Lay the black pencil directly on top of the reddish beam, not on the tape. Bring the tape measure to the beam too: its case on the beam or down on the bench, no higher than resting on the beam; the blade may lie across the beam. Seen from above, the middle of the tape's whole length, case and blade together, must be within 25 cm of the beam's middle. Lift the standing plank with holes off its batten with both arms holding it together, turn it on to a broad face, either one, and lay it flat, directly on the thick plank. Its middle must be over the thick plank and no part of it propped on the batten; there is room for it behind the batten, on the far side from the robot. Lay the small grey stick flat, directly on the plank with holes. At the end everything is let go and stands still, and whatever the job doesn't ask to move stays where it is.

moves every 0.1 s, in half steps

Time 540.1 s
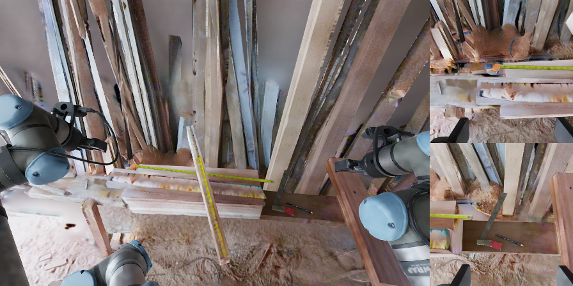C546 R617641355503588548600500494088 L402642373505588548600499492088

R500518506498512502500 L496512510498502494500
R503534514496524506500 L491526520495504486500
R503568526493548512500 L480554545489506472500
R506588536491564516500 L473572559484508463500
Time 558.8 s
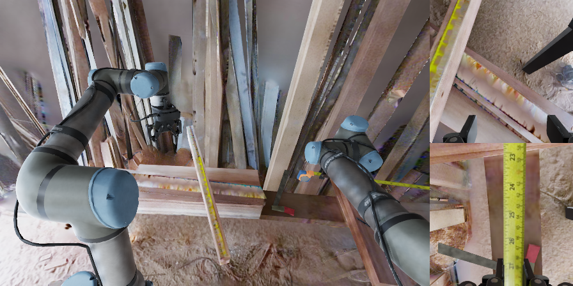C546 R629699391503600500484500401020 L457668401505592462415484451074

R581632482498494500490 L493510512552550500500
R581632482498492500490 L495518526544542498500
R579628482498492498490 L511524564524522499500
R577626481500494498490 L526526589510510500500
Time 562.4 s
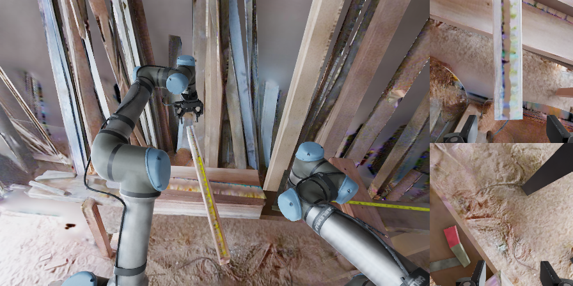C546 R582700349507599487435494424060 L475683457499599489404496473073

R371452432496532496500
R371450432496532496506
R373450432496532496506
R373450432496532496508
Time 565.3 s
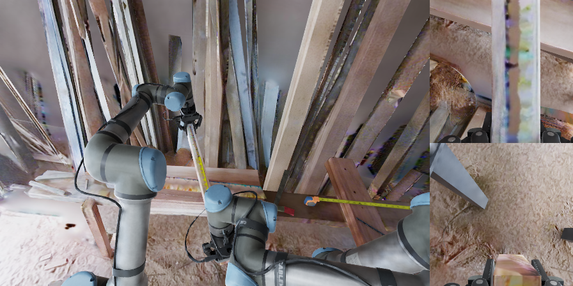C546 R518706306511597477404504472042 L476701457507599490404505473040

R500494500502500500460 L498494500502500500460
R500488500502500500463 L498488500502500500463
R498472500500500500463 L498472502502500500463
R498458502500500502463 L498456502500500500463
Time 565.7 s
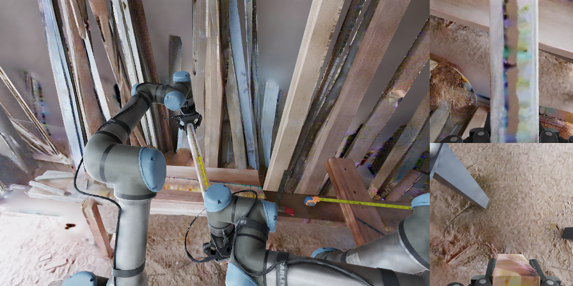C546 R518703306511597478404505472038 L476698457507599490404505473038

R498452500 L498448502
R500454500 L500452500
R498470500 L500470502
R498484500 L500484502
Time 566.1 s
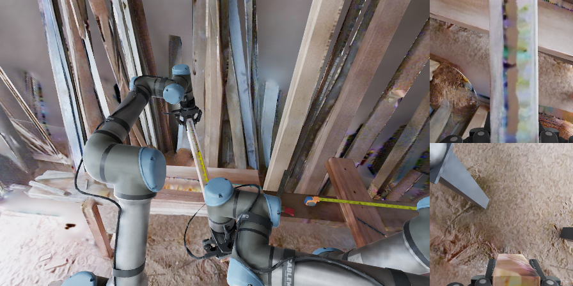C546 R518697306511597478404505472038 L476691456507599490404504473038

L500496502
hold
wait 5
R527494521496490502490 L476506503492490500490
R556488542492480504490 L454512504482480501490
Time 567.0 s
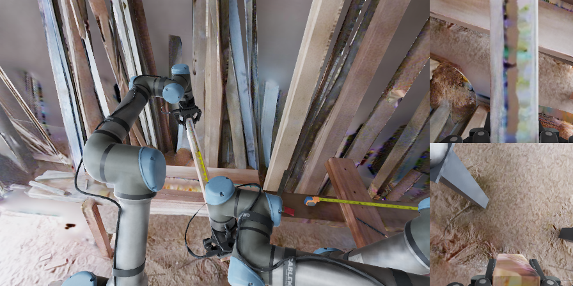C546 R520696308510597477405503469038 L474691457508599488405504470038

R591480574488466507490 L424522503472468501490
R604478587486462509490 L416528500468462503490
R611478607486458511490 L408528492466458502490
R607480613486458511490 L413526488466456500490
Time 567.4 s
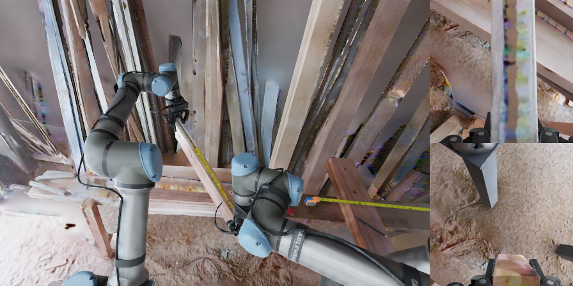C546 R538692323511595472415494448038 L458695457511596473415495448038

R601486622486458509490 L417522478464456496490
R598488628484458509490 L425518473464456496490
R592494634484458509490 L430514467464456492490
R588494640484458511490 L436510463464454492490
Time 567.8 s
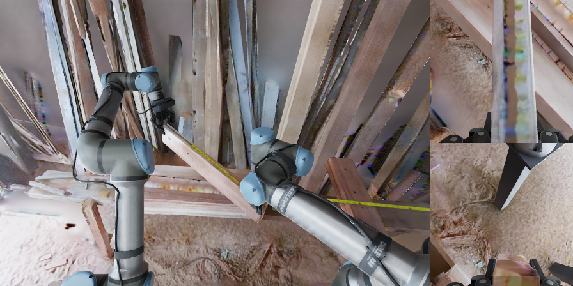C546 R556690346513593466432484428038 L444698453524587458432484429038

R579500647489458515490 L444506456465452488490
R575504651491460516490 L450502454465452488490
R563510655493462522490 L456498450467452485490
R557512658493464526490 L462490450469450485490
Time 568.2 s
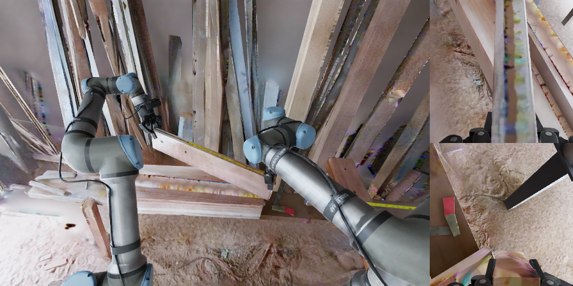C546 R568690373512592464454473415038 L434698446544576452454473415038

R545518658493466532490 L469490443473448483490
R537524659494466536490 L475488441473448483490
R527534649492470538490 L483492437475450483490
R518540641492472540490 L489494434475450483490
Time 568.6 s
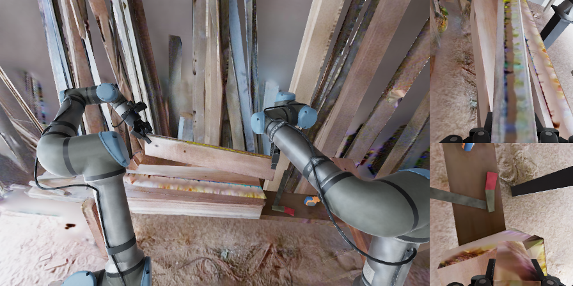C546 R575693398500592462477463410038 L429697437564564457476463410038

R506536592480492541490 L498504464467462483490
R496530550468508539490 L506510496457476482490
R491526514458522538490 L511520522451486482490
R491528512458524538490 L511526516449486482490
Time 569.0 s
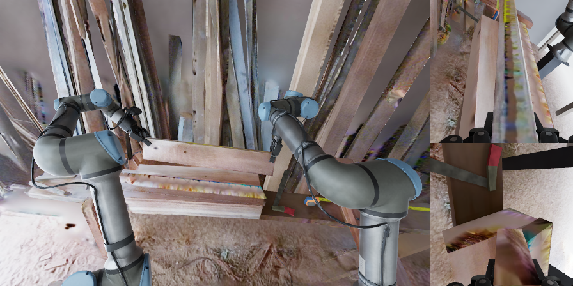C546 R575699411474580446488442420038 L429699434578545457489442419038

R490532510458526538490 L509530514449486486490
R490532510458528536490 L509534514449486486490
R490536508457530534490 L509538512450484490490
R492536506457534530490 L506538510452484492490
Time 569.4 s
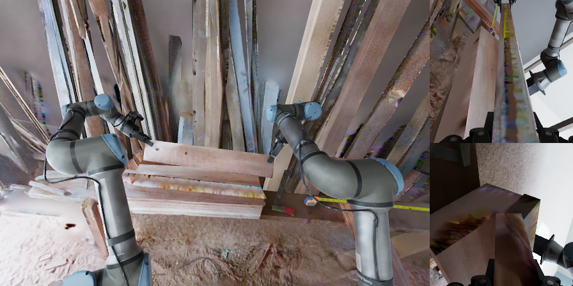C546 R573704413448556435491421440038 L430704437585525454491421439038

R492538506457534528490 L504540508452484496490
R494536506457536526490 L504542508452486496490
R494538506457534522490 L504544504452490500490
R494538504457536520490 L504544502452494502490
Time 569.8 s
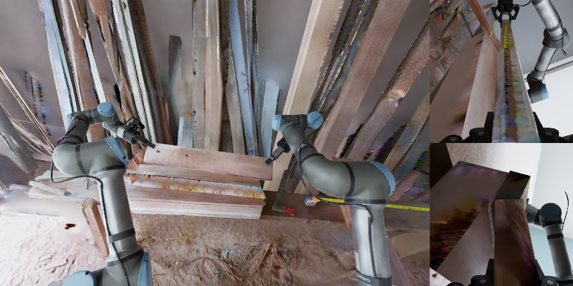C546 R572709414429532437493408461038 L431711438589512456493408461038

R496542504455534516490 L502546498452498504490
R496542502455534514490 L502548496452500504490
R498546498454530510490 L502550494452500504490
R498548496454528508490 L502550490452502506490
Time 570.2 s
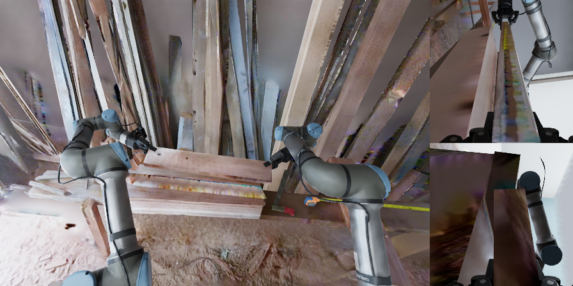C546 R571716415415509447497401489038 L431719438589502455497401488038

R500544494460524506490 L504544490458502504490
R498538496466522504490 L502538490466502504490
R500522496480514501490 L504520492480500501490
R500512498490506500490 L502510494490500500490
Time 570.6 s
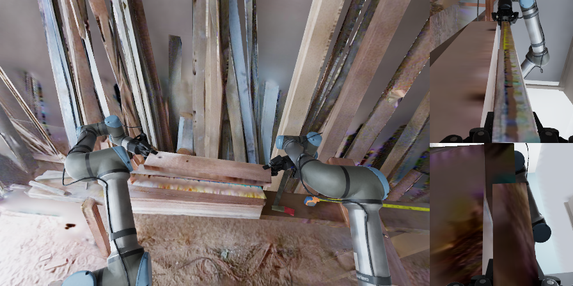C546 R570722414409497459499400510038 L431726437589495455500400510038

R500504498 L502502496
R500502496
R500502496
R500502496
hold
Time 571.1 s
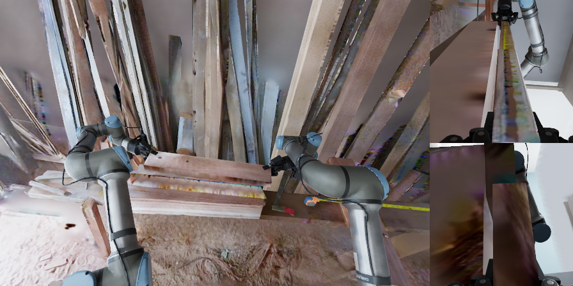C546 R570723414409496459499401510038 L431726437589495455499401510038

hold
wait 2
R502506500496498500490 L502504492496498500490
R502510498490498502490 L501508484490498502490
R502514500490498502490 L501510482490496502490
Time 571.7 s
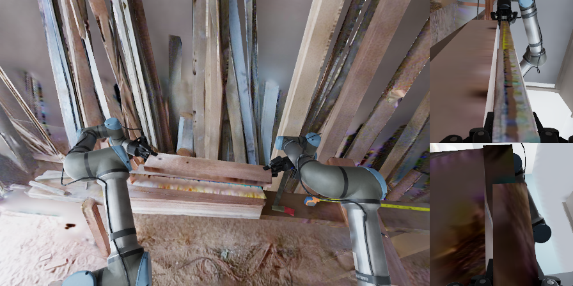C546 R571724414409494458500401514038 L431727435589493456500401514038

R502512498 L499508488494498502490
R500512500 L500510496
R500512500 L500510500
R500508500500500500515 L500506500500500500515
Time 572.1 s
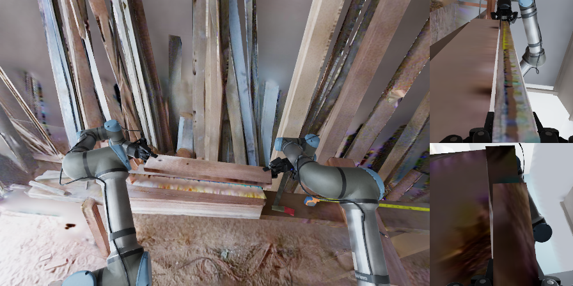C546 R571726413409493458500401516038 L431728433590493456500401516038

R500504500500500500515 L500504500500500500515
R500500500500500500531 L500500500500500500531
R500500500500500500526 L500502500502500500525
R526500497500500500515 L476502505502494502514
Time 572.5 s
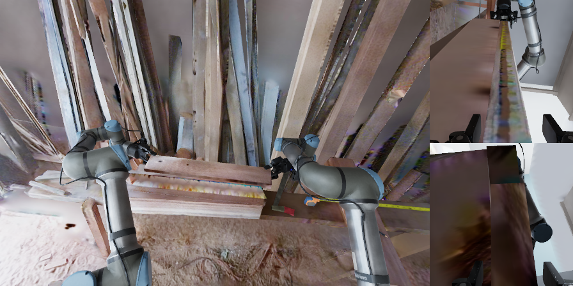C546 R571726413409493458500401516065 L431728433590493456500401516066

R550500494 L454502510502488502500
R582498490 L423500515500480504500
R594496488 L411498516500478506500
R599468480 L386490507503478532500
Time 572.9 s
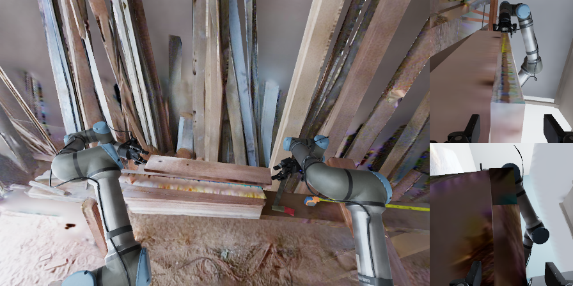C546 R585725411410493458500401516068 L418729435594496467502401516068

R593442470 L374484498504480556500
R571432471 L357474490505482576500
R553442476 L351476489505482578500
R527470487 L347488485505482578500
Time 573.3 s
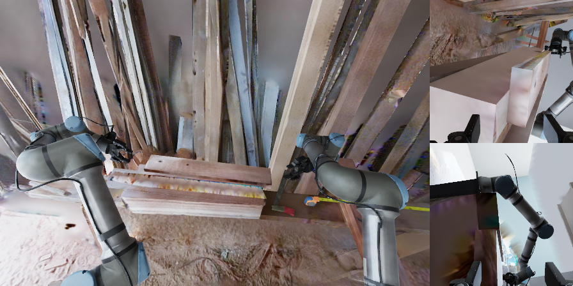C546 R597715407410493458500401516068 L393726434590538478542410515068

R514486493 L349500481505480578500
L353524474505480574491
L353538470505482572491
L356558466505484568484
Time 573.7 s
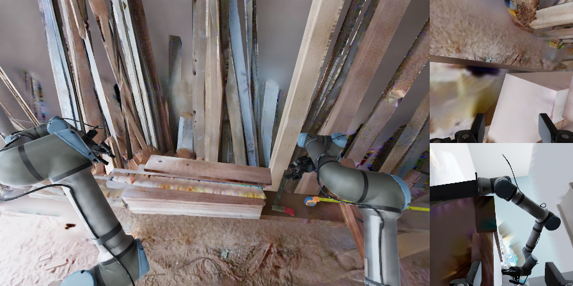C546 R597714406410493458500401516068 L370730430569571488572434519059

L360566464505484568492
L366572462505484566485
L366572462505484566492
L374566466505486560486
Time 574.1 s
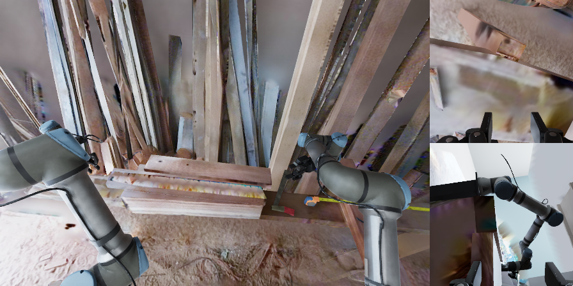C546 R598714406409493458500401516068 L343745423530595496592472526043

L382560467504486556493
L413542476504490542491
L437530483503492530500
L470514493503496514500
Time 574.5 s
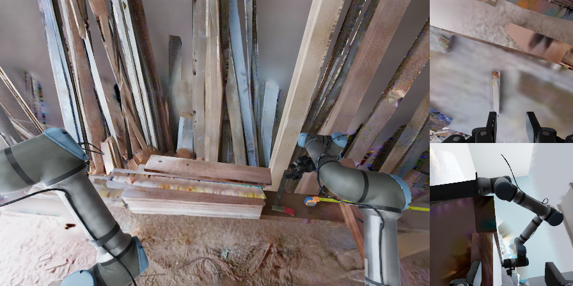C546 R598714406409493458500401516068 L329752418506600499595495531034

L486506497500498506500
hold
hold
hold
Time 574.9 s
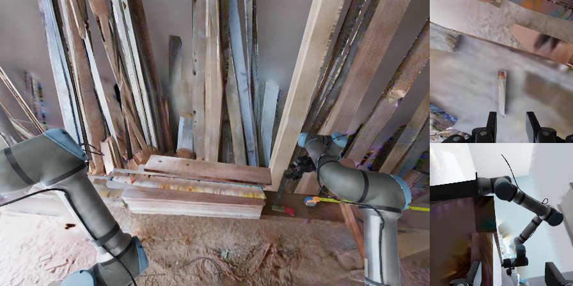C546 R598714406409493458500401516068 L328753418504600499595496531034

hold
L490522504500496500500
L484542509500494500500
L482570509500494500500
L486580507
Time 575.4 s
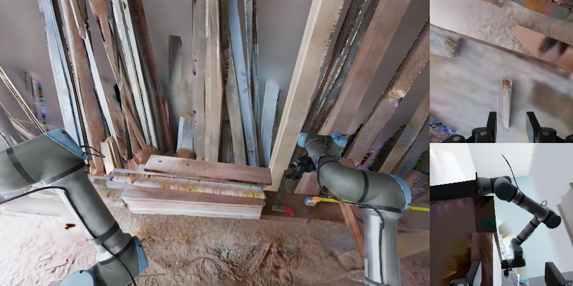C546 R598714406409493458500401516068 L326759419504600499594496534034

L492570502
L496550500
L500532498
L500532498
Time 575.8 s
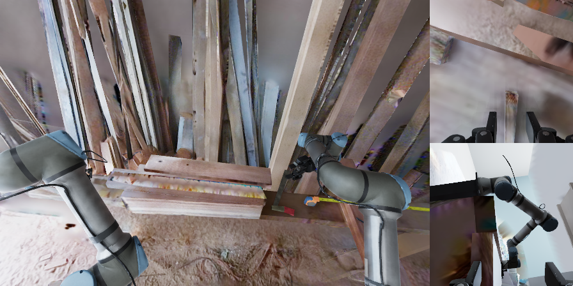C546 R598714406409493458500401516068 L325770420504600499594496534034

L500520498500498500486
L500508498500498500486
L500500500500500500500
L500500500500500500512
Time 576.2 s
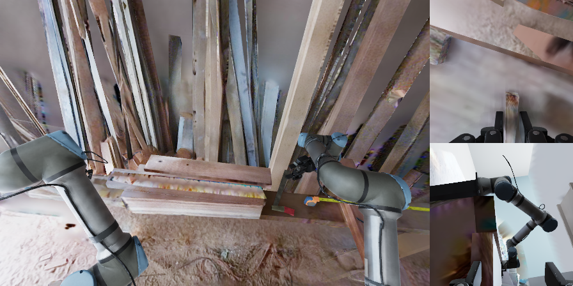C546 R598714406409493458500401516068 L325771420504600499594496534020

L500500500500500500513
L502498498500500500512
hold
hold
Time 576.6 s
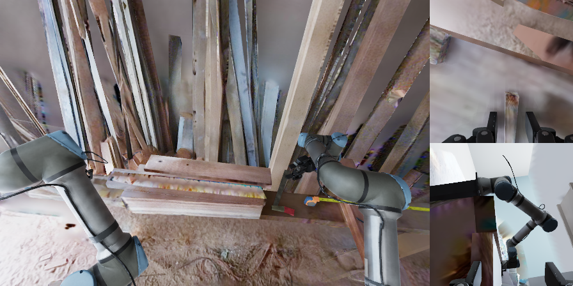C546 R598714406409493458500401516068 L325771420504600499594496534033

hold
hold
L500496500500500500487
L500494500500500500487
L500494500500500500468
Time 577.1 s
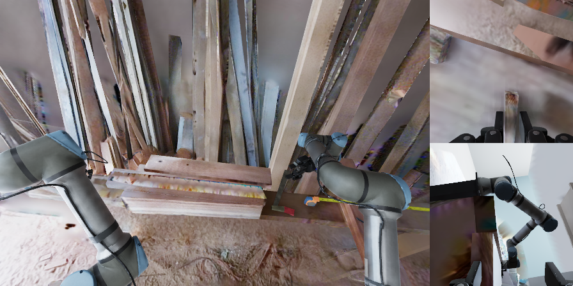C546 R598714406409493458500401516068 L325770420504600499594496534019

L500496500500500500480
L500494500500500500481
L500490500500500500489
L498462500500500500489
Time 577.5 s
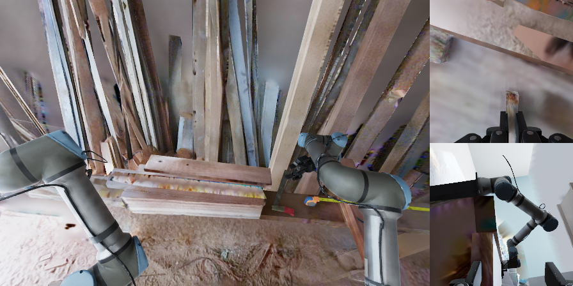C546 R598714406409493458500401516068 L325769420504600499594496534011

L496438500500500500489
L496422502
L494426502
L496454502
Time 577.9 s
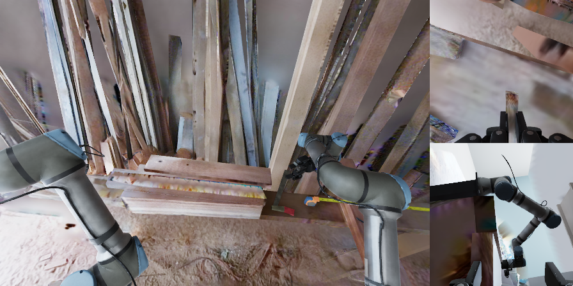C546 R598714406409493458500401516068 L325758420504600499594496534011

L496478500
hold
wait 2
L500478502
L504456504
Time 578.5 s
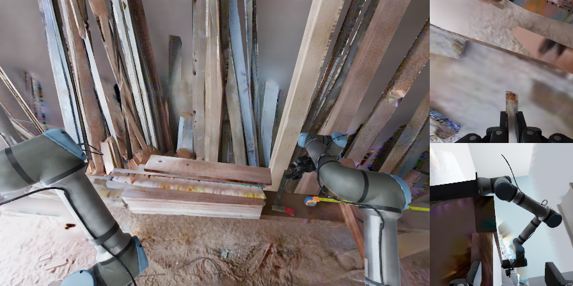C546 R598714406409493458500401516068 L325753420504600499594496534011

L508414508498500500490
L513388511
L521362515496500502490
L529356515
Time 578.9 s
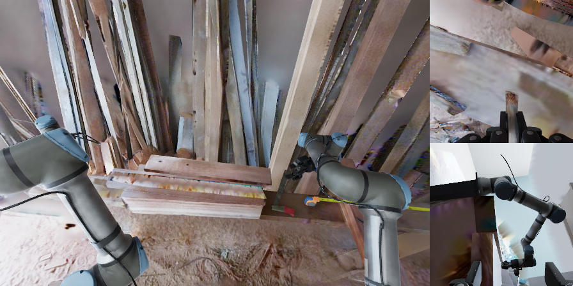C546 R598714406409493458500401516068 L328733421504600497594497534011

L557362516
L579374515498500502490
L613404513
L628428508496500502490
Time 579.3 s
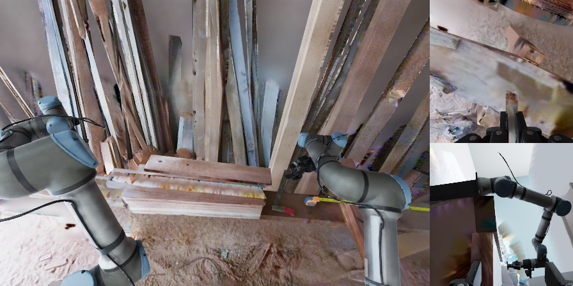C546 R598714406409493458500401516068 L342712424503600496594499534011

L646462504
L650478503496500502490
L654492503
L652492503496502502490
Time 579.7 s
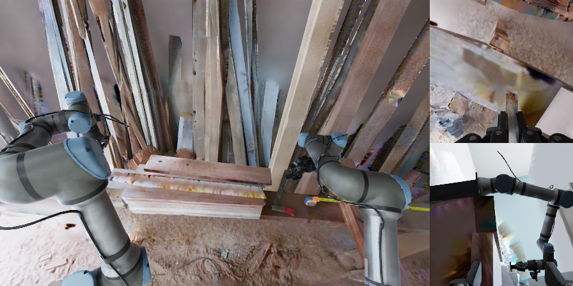C546 R598714406409493458500401516068 L369708425502600494594501534011

L654496501
L654494501496500500490
L654496501
L654494501496500500490
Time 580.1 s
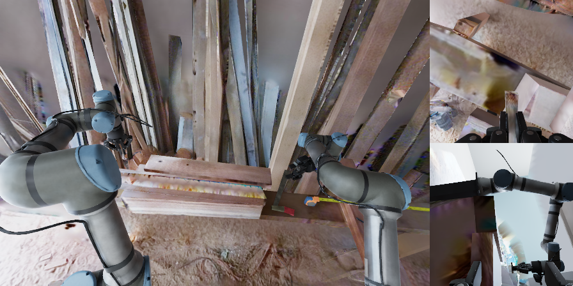C546 R598714406409493458500401516068 L397707425501600492594502534011

L654496499
L654494501496500502490
L654496501
L654494503
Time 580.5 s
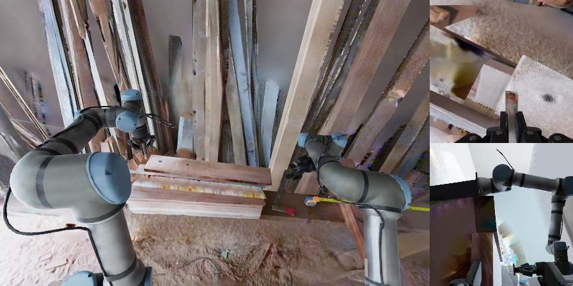C546 R598714406409493458500401516068 L424706425500600490594503534011

L638510500498502500490
L624524501
L588552498
L566570499
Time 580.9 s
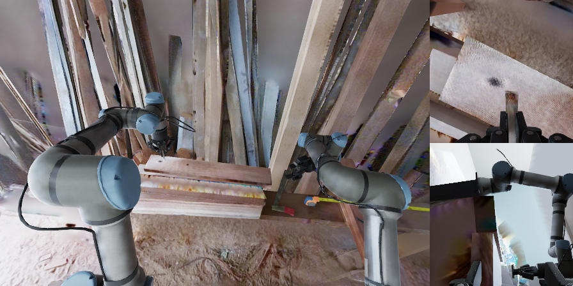C546 R598714406409493458500401516068 L444711425500599490594503533011

L536568496
L524554497
L510538498
L506536496
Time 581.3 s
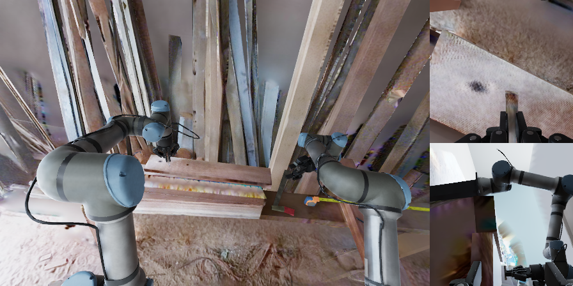C546 R598714406409493458500401516068 L448719425500599490594503533011

L502522496498500500514
L502510498498500500510
L502502500498500500521
L502502500500500500512
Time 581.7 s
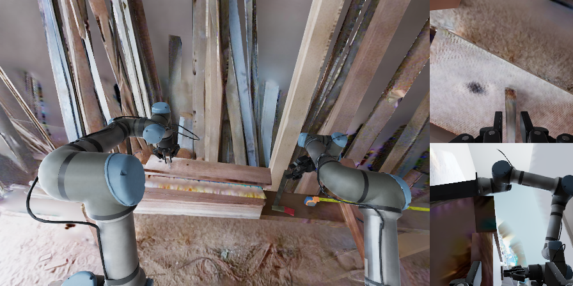C546 R598714406409493458500401516068 L448721424500599489594504533026

L502484502500500500510
L502464504
L490422504
L480398503
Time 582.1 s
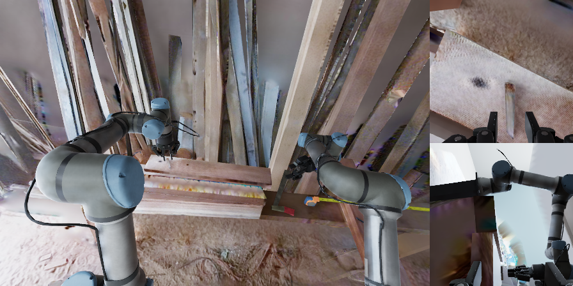C546 R598714406409493458500401516068 L448713425500599489594504533032

L458390498500500500514
L446400492500500500514
L448426490500500500517
L460444492500500500505
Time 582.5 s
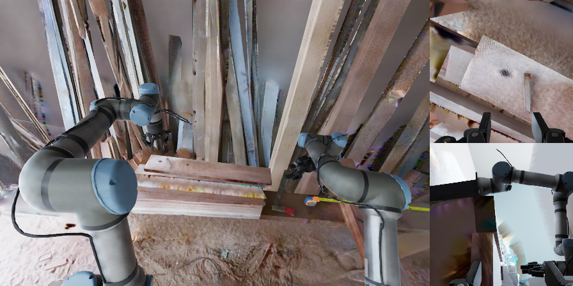C546 R598714406409493458500401516068 L439697423500599489594504533048

L480472495
L490486498
hold
hold
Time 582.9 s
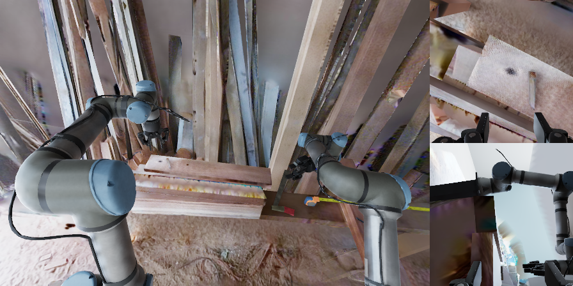C546 R598714406409493458500401516068 L438694423500599489594504533050

hold
hold
hold
hold
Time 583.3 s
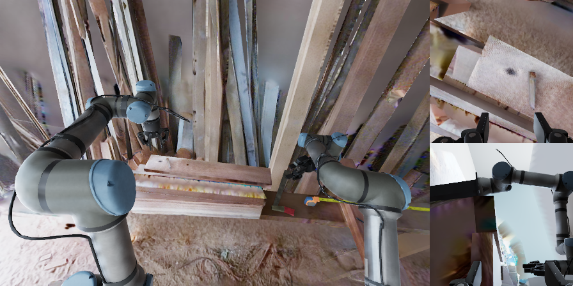C546 R598714406409493458500401516068 L438694423500599489594504533050

hold
hold
hold
hold
